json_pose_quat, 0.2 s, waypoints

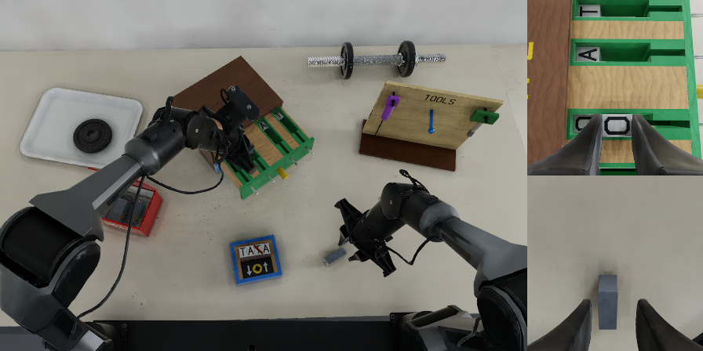R 166 -193 52, -14 23 -96, -87 -49 1, 31. L 373 21 142, 30 -41 -86, -81 -59 -1, 22. Camera -1 -4 865, 38 -2 -92, -3 -100 1
{"right": {"position": [0.166, -0.193, 0.052], "rotation": [0.063, -0.855, 0.501, 0.119], "gripper": 0.031}, "left": {"position": [0.373, 0.021, 0.142], "rotation": [0.118, 0.859, -0.439, 0.237], "gripper": 0.022}}

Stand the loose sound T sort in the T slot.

{"right": {"position": [0.168, -0.188, 0.032], "rotation": [0.070, -0.854, 0.503, 0.113], "gripper": 0.032}, "left": {"rotation": [0.118, 0.858, -0.439, 0.237], "gripper": 0.019}}
